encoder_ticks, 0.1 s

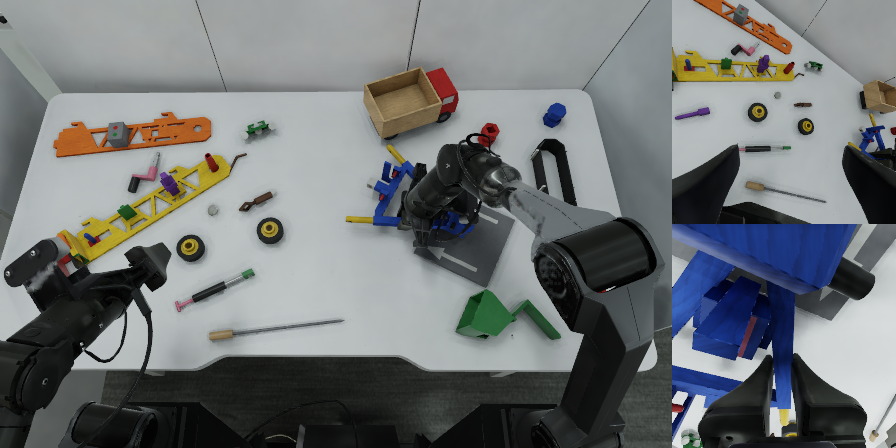R joints 22 119 -74 20 46 100, 357 -109 46, 2 29 -96, -100 4 0, 14. L joints -8 35 -37 0 51 -40, 195 271 257, 69 -10 -72, 34 -83 45, 89. Camera 2 -3 847, 40 2 -92, 1 -100 -2
2295,3398,1202,2272,2567,3183,14,1960,2449,1630,2044,2625,1596,89

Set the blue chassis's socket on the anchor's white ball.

2295,3398,1209,2275,2556,3175,0,1960,2449,1630,2044,2625,1596,90
